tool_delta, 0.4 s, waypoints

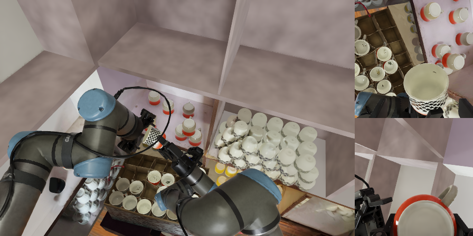R -78 700 455, -68 -55 48, -38 83 41, 68. L -111 646 431, 22 91 35, 55 -41 72, 87. Camera 1002, 0 78 62, 100 0 0

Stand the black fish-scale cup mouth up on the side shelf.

R497484498513508507475 L490513492502499488501
